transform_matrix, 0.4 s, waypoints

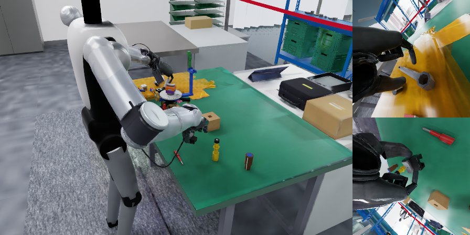R 318 -326 94, 4 -8 -100, 79 62 -2, 29, tips 70 133 66, 40 134 143, 26 99 68, 2 107 72, -20 113 68. L 502 341 52, 9 14 -99, -84 54 0, 40, tips 54 -121 96, 5 -136 149, -8 -97 68, -29 -99 69, -49 -97 67. Camera -161 -1176 768, 38 77 -51, 90 -44 0
right matrix: -0.615 0.787 0.036 0.318 0.784 0.616 -0.081 -0.326 -0.086 -0.021 -0.996 0.094; gripper: 0.029; thumb: 0.070 0.133 0.066; index: 0.040 0.134 0.143; middle: 0.026 0.099 0.068; ring: 0.002 0.107 0.072; little: -0.020 0.113 0.068
left matrix: -0.532 -0.841 0.093 0.502 -0.829 0.540 0.142 0.341 -0.170 -0.001 -0.985 0.052; gripper: 0.040; thumb: 0.054 -0.121 0.096; index: 0.005 -0.136 0.149; middle: -0.008 -0.097 0.068; ring: -0.029 -0.099 0.069; little: -0.049 -0.097 0.067

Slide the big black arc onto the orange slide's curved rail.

right matrix: -0.651 0.753 -0.095 0.332 0.749 0.657 0.078 -0.228 0.122 -0.020 -0.992 0.212; gripper: 0.000; ring: 0.002 0.107 0.071
left matrix: -0.532 -0.842 0.093 0.502 -0.830 0.540 0.142 0.341 -0.169 -0.002 -0.986 0.052; gripper: 0.044; thumb: 0.053 -0.122 0.095
